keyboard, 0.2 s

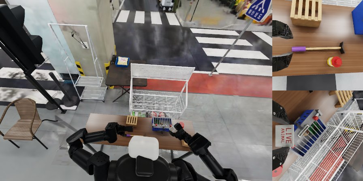R 388 1066 415, -18 75 63, 79 -26 55, 55. L -64 1156 404, 27 94 19, -4 21 -98, 34. Camera 1303, 3 77 64, 100 -3 0

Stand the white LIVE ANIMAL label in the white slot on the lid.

R> a9 f1 w15 i8 e6 j5 x41
